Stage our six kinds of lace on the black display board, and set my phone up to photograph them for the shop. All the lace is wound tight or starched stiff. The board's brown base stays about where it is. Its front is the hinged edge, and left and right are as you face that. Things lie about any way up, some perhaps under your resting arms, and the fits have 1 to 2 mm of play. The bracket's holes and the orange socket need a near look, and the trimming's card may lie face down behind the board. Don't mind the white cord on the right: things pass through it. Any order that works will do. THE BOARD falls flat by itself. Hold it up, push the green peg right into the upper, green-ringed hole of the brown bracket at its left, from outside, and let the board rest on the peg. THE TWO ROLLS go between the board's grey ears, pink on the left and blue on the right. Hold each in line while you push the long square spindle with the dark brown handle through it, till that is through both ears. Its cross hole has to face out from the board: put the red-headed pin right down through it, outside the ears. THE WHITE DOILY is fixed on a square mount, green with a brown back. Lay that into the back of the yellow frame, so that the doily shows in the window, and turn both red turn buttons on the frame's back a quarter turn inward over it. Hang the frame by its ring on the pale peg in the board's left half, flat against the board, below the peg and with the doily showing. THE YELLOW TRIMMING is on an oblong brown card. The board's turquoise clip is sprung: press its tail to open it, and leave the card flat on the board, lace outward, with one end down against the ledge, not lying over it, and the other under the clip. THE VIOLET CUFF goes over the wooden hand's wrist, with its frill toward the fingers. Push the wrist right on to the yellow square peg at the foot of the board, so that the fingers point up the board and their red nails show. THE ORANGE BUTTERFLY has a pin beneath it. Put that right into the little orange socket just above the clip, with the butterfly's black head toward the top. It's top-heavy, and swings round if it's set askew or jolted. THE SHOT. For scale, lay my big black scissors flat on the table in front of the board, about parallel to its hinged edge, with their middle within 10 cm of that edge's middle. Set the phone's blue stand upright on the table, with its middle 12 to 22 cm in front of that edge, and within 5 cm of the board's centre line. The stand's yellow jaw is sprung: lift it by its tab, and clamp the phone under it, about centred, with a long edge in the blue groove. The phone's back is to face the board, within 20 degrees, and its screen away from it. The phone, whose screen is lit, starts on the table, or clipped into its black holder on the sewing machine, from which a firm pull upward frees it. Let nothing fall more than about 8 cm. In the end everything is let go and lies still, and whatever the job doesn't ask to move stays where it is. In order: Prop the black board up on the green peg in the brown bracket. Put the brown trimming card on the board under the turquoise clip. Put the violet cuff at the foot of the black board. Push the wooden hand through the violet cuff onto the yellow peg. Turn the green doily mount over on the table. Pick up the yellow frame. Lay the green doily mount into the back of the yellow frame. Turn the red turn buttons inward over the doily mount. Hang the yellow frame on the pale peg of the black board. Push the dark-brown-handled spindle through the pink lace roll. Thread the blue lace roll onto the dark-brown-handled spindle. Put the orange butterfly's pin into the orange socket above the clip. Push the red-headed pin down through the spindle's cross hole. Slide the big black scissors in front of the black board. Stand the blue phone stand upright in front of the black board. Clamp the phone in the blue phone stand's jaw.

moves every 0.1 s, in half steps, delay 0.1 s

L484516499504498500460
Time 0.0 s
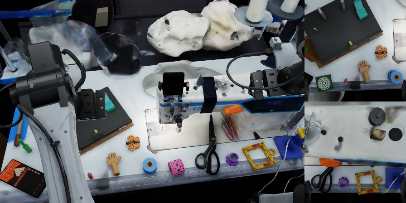C555 R580632355494589545599500514098 L456633339497589545599498510098

L470530496508498501460
L452546492514498503465
L444542496522500506486
L442540501528502506493
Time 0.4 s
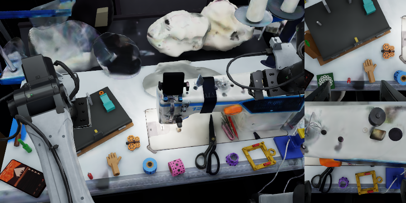C555 R580632355494589545599500514098 L450641337496590544599498514049

L461518511526506506500
L461520515525506508500
L455524516527506508500
L441538507527504508500
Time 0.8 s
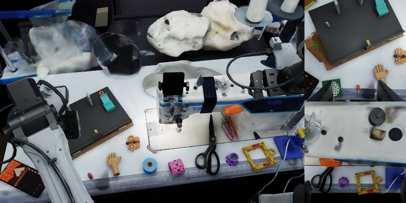C555 R580632355494589545599500514098 L442649335493586551599498516046

L457522509523504508500
L459518515525508508500
L455520514529508510500
L441534507529504508500
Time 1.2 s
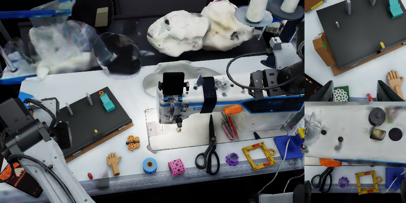C555 R580632355494589545599500514098 L434658334491582557598498518046

L457520509523506508500
L457516515525508510500
L449522516527506510500
L439544507525504508500
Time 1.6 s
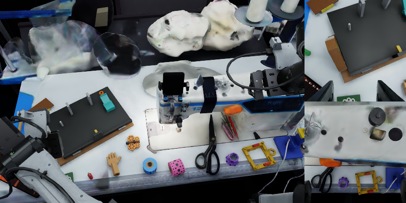C555 R580632355494589545599500514098 L427665333488576564598498520046

L455530508521504508500
L453522512523506510500
L447522514527506512500
L435538509527504510500
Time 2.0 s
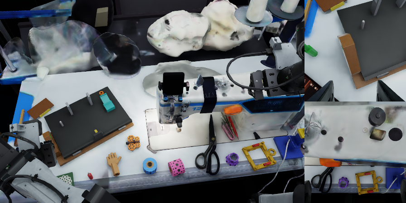C555 R580632355494589545599500514098 L419673332486572569597497522046

L453528508521506508500
L453522510523506512500
L447520512527506514500
L437538505527504512500
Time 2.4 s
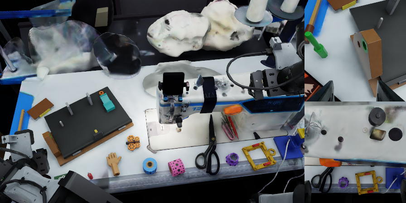C555 R580632355494589545599500514098 L412681331485567573597496524046

L454528504521504510500
L453520510523504512500
L453512514523506514500
L451522512523504512500
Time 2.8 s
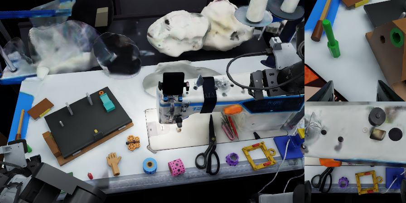C555 R580632355494589545599500514098 L403690330482560578597496525046

L465516509517504507500
L475506516515504509500
L478500522513504509500
L480506522514504505500
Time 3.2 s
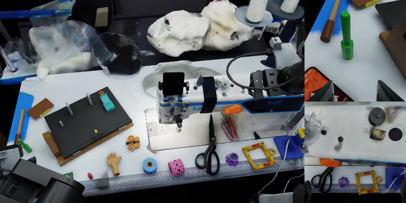C555 R580632355494589545599500514098 L397695331480555581597498526046

L484508523512504503500
L489500517510504501500
L490490519510504503500
L492486519508504503500
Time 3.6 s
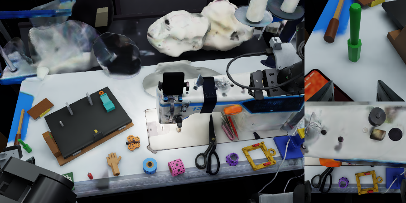C555 R580632355494589545599500514098 L395698332479554582596498526046

L492488523508504503500
L492490527508504503500
L490492527506504502500
L486490525506504504500
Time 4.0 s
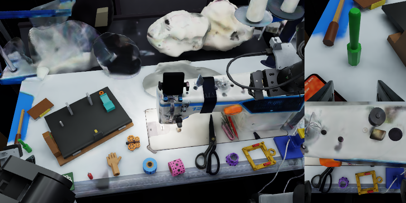C555 R580632355494589545599500514098 L395698334479553582597498526046

L484488519506502504500
L487488515506502502500
L491488513
L493490511
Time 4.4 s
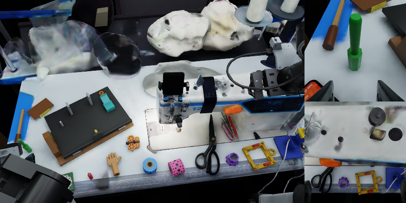C555 R580632355494589545599500514098 L394698335479552583597499525046

L493490511
L493490511
L495490510
L497492508
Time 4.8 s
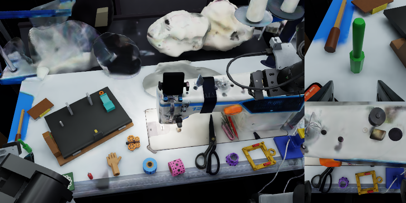C555 R580632355494589545599500514098 L393697336479551583597499525046

L502496504
L502498502
hold
hold
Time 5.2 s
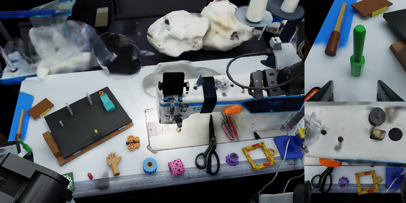C555 R580632355494589545599500514098 L393697337479550584597499525046

hold
hold
L499506508498498502500
L497512516
L496516524498494502500
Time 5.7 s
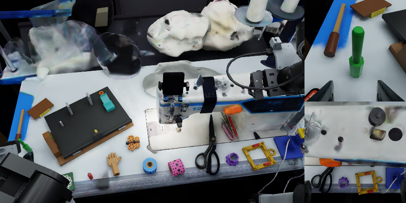C555 R580632355494589545599500514098 L393697338480550585597499524046

L490518523498492502500
L484514519498490504500
L483512515498488504500
L481508513498488506500
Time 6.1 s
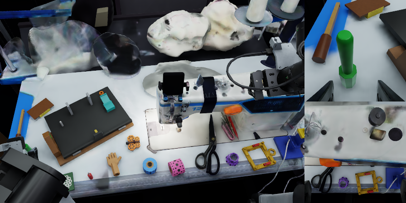C555 R580632355494589545599500514098 L394700342481550585597498524046

L481506511498490506500
L481508511498490506500
L481508511498490504500
L483506509498490504500
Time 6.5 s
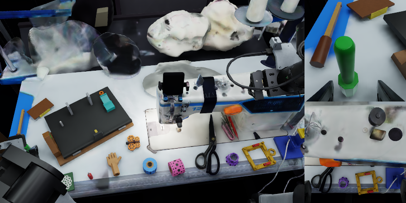C555 R580632355494589545599500514098 L393701344479550584597498526046

L486502503498492504500
L486500499498492504500
L488500497498494504500
L488500497498494504500
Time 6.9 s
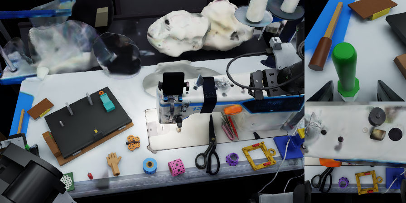C555 R580632355494589545599500514098 L393701345478550584596498527046

L490502497498494504500
L490502497498496504500
L494502498
hold
